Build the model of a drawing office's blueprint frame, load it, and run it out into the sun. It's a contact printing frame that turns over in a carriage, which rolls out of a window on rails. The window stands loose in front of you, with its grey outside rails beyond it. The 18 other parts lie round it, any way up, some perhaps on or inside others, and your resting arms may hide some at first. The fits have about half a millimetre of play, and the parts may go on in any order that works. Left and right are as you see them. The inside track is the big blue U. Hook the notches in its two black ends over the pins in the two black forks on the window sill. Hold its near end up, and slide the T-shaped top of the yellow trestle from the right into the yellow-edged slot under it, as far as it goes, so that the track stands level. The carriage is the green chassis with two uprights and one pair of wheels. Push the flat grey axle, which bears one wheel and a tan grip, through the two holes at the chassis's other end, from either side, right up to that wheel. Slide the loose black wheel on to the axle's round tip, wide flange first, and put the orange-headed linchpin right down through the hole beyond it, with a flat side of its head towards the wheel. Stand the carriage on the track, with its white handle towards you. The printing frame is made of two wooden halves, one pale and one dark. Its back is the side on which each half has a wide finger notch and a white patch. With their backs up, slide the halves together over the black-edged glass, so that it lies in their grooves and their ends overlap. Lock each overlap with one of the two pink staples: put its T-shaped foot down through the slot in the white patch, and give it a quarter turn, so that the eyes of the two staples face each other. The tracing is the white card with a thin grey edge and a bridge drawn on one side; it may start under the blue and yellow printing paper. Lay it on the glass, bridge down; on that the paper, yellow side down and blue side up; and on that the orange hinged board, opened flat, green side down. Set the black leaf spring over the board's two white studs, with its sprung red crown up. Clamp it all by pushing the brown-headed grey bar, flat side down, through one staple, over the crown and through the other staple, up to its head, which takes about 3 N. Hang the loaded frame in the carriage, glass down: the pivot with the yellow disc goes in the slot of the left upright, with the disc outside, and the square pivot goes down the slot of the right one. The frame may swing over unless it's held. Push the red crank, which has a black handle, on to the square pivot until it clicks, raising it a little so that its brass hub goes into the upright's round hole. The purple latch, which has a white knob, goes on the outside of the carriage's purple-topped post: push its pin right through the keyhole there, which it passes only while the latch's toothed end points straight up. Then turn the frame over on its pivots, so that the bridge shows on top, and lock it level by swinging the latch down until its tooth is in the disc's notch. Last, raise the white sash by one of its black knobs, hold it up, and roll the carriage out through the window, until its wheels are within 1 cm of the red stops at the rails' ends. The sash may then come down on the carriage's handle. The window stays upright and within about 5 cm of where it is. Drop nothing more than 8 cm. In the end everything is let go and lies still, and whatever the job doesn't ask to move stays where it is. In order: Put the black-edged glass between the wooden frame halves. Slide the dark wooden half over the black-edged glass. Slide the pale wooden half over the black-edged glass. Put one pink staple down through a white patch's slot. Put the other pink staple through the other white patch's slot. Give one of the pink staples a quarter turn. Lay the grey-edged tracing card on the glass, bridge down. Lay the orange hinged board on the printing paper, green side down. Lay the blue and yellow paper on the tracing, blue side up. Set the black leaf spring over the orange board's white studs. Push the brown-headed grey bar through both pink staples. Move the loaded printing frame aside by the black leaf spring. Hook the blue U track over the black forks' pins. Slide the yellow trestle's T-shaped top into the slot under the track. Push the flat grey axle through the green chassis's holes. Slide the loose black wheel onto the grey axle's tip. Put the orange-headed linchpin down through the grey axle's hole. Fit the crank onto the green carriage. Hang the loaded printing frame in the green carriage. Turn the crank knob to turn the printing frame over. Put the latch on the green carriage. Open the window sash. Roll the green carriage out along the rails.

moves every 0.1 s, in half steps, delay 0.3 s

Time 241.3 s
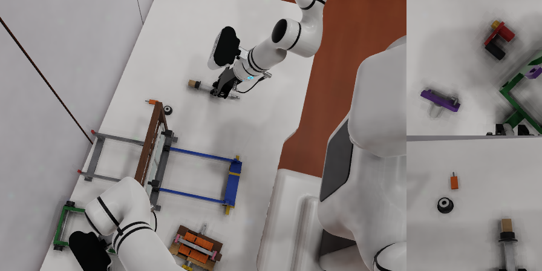C568 R509736377457589514530500595016e564629403 L465734281497600501441497581022e496622244

L500502494
L500502494
L498502494
L498502494
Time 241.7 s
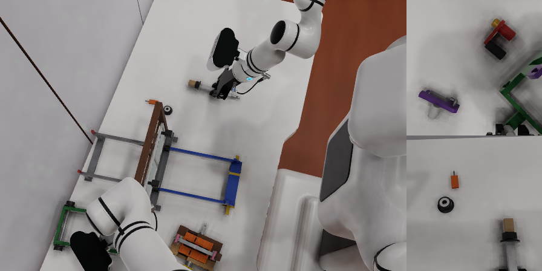C568 R508736377457589514530500596016e564630403 L465734281497600501441497581022e496623245

L498502494
L498502494
L498502494
L498502494
L500502496
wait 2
R500500500500500500484 L500502500500500500478
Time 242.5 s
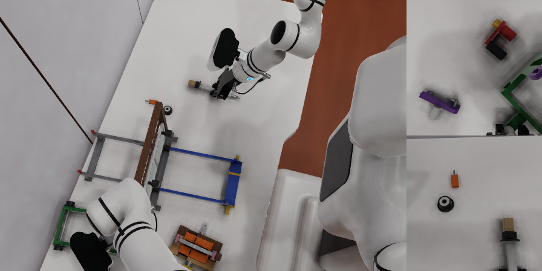C568 R509736377457589514529500596016e564630403 L465735280497600501441497581022e496623245

R500500500500500500484 L500502500500500500478
R500500500500500500491 L500502500500500500488
R500500500500500500491 L500502500500500500488
R500500500500500500491 L502502500500500500488
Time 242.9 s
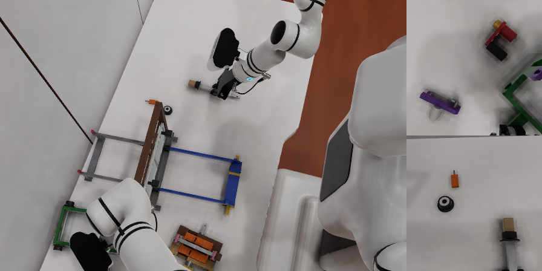C568 R509736377457589514529500596010e564630403 L465735280497600501441497581013e496623245

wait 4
R500474500500496500491 L504480498
R500448498500494498491 L506458498
R498436502502482494491 L511440491
R498438500504470492491 L523436483500500500490
